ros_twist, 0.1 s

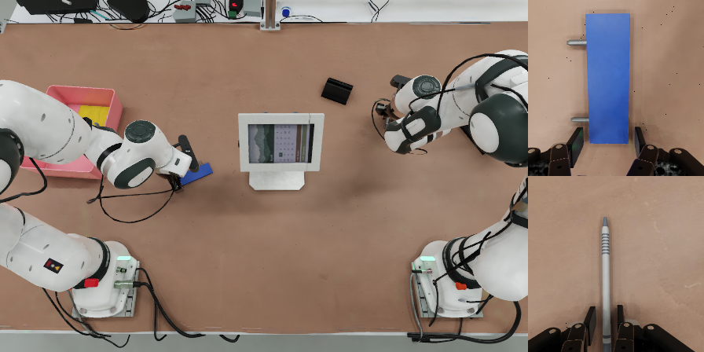R 527 -434 14, 32 -12 -94, -35 -93 0, 27. L 276 332 12, 0 0 -100, -90 -43 0, 58. Camera -96 30 1036, 36 0 -93, 0 -100 0

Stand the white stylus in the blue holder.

right_twist: {linear: {x: 0.008, y: -0.002, z: -0.007}, angular: {x: 0.00, y: 0.00, z: 0.00}}
right_gripper: {position: 0.024}
left_twist: {linear: {x: 0.000, y: 0.000, z: 0.000}, angular: {x: 0.00, y: 0.00, z: 0.00}}
left_gripper: {position: 0.058}
